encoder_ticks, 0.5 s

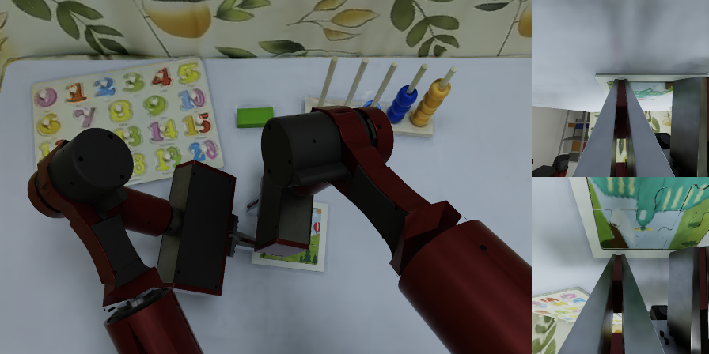R joints 7 133 65 35 -127 -56 -66, 512 96 22, 5 34 -94, -99 15 0, 0. L joints -129 -137 61 -96 9 126 -80, 455 98 21, -9 -71 -70, 99 -13 1, 0. Camera 327 106 655, 35 -4 -94, -4 -100 3
2128,3563,2791,2441,603,1415,1298,0,584,492,2744,953,2155,3485,1134,0

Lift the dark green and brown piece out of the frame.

2126,3562,2792,2444,606,1422,1294,0,584,492,2744,953,2155,3485,1134,0
